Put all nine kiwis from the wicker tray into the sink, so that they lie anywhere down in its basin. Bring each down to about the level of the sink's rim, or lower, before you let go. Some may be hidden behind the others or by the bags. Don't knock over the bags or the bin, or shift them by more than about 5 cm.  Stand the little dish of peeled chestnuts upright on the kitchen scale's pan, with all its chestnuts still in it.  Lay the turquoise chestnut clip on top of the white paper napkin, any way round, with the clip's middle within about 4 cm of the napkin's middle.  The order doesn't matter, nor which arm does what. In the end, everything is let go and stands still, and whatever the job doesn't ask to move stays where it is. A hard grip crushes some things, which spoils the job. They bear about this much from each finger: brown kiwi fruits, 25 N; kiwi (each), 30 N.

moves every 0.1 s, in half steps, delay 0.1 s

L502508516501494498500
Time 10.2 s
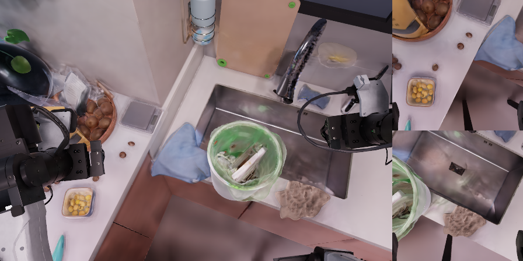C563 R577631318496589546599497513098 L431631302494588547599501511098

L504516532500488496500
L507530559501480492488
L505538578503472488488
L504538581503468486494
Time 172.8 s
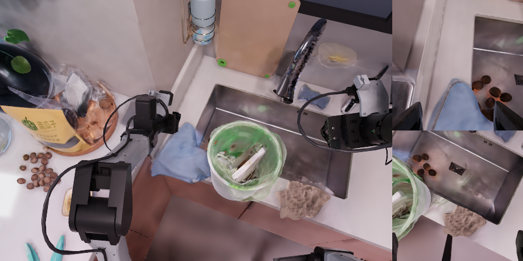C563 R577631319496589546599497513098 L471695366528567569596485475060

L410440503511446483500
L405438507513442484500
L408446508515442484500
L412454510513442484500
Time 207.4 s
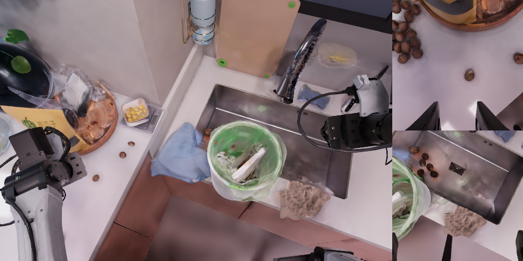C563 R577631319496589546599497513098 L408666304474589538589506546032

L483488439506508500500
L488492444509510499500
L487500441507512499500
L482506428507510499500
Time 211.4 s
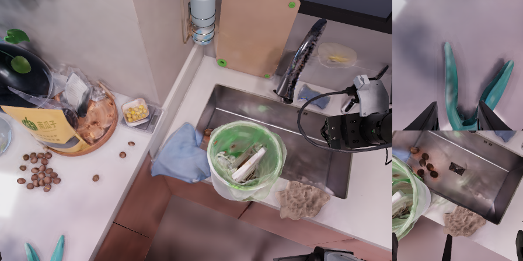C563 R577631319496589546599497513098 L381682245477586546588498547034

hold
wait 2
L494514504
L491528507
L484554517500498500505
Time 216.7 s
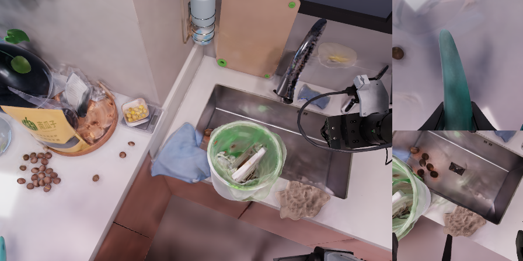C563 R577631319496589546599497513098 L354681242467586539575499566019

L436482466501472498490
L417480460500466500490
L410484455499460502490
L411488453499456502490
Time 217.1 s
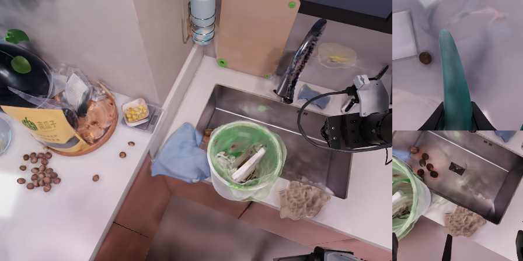C563 R577631319496589546599497513098 L343678237463587534565499576019

L423490456501462503490
L420496453500458504490
L414500450500454506490
L427498457500462506490
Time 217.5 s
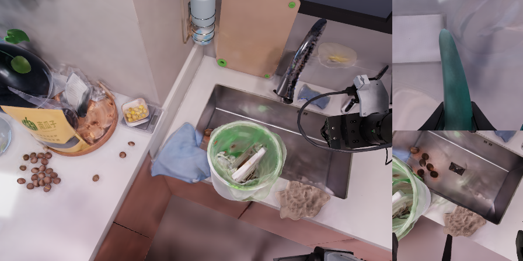C563 R577631319496589546599497513098 L332679232459587526550497586019

L421500455499458508490
L415504453497454507490
L426498459496462509490
L425506457498458510490
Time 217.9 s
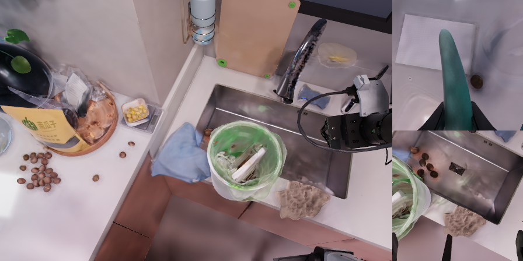C563 R577631319496589546599497513098 L322682227456588517533498594019

L425510455499454508490
L431502462498464510490
L431504463496464509490
L439506465496464509490
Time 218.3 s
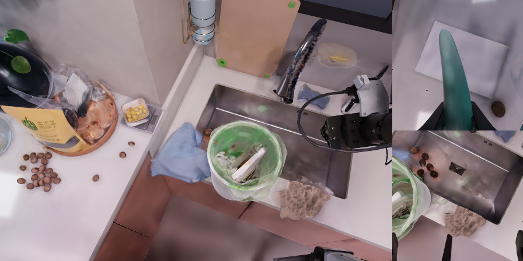C563 R577631319496589546599497513098 L314686221454588508515498599019

L437504464496464509490
L455504473497472507490
L461504478497476507490
L465500479497480507490
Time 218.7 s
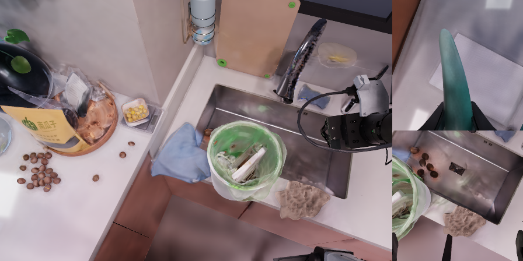C563 R577631319496589546599497513098 L308689217452588500500499600019

L462498482497480507490
L466500482497482507490
L472502484498484506490
L474502485498486506490
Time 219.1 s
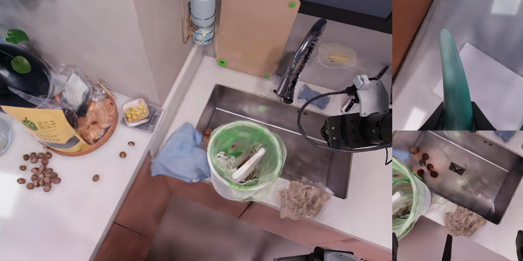C563 R577631319496589546599497513098 L305690216452588497492499600019

L471500486498486506490
L471498486498486506490
L477496488496490505490
L484494491496494505490
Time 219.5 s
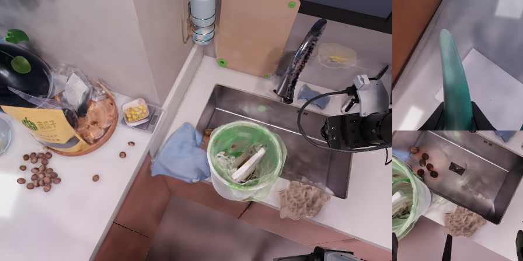C563 R577631319496589546599497513098 L302691214452588494486499599019

L488494493496496505490
L487492495496496505490
L487492495498498506490
L487492495498498506490
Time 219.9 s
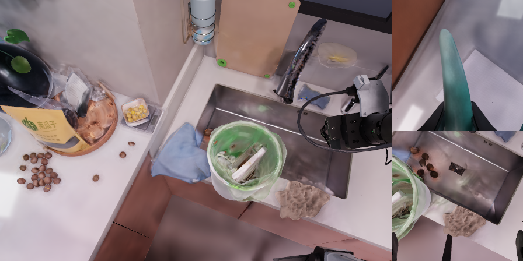C563 R577631319496589546599497513098 L302691214452588493485499599019

L487492495498498506490
L487494495
L491496496
L493498497
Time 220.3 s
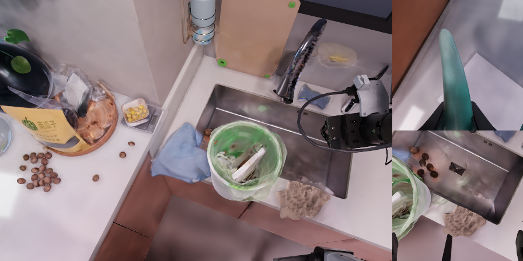C563 R577631319496589546599497513098 L301691213451587492484500599019

L496498499
hold
hold
hold
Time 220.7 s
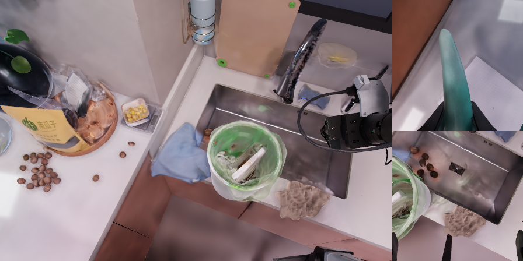C563 R577631319496589546599497513098 L300690213450586492484500599019

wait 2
L500518500
L499534502
L499560504
L501586507
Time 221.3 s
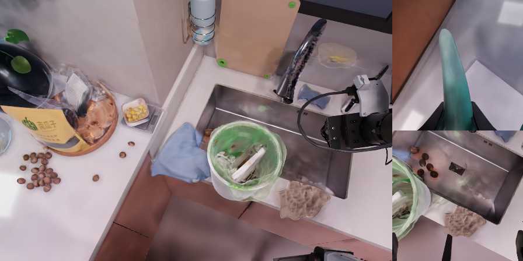C563 R577631319496589546599497513098 L299691213449585491484500599019

L503590508
L501582509
L500550506500500500516
L498522506499500502516
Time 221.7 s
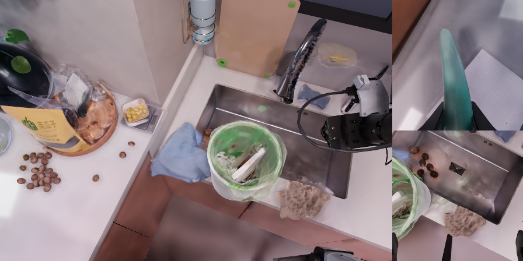C563 R577631319496589546599497513098 L300704214451587492484500599020

L501506503499500502512
L506508502
L512512503
L514514503
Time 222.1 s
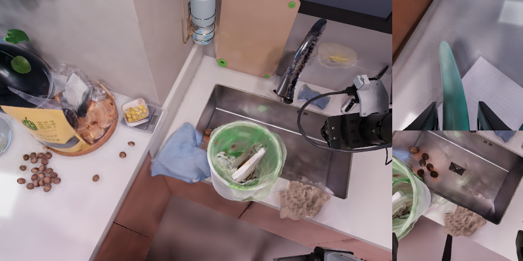C563 R577631319496589546599497513098 L298704214448585492484500599033

L514498503
L507478503
L506448502
L504422501
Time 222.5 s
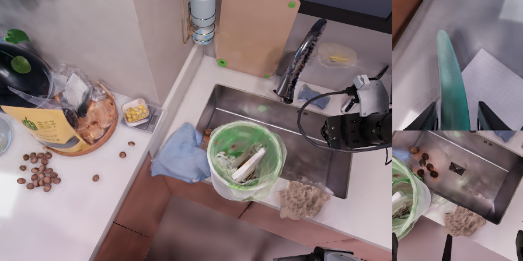C563 R577631319496589546599497513098 L300706214451587492484500599033

L508390501499500502509
L516370502499500504509
L539358505499500502522
L552348506500500504518
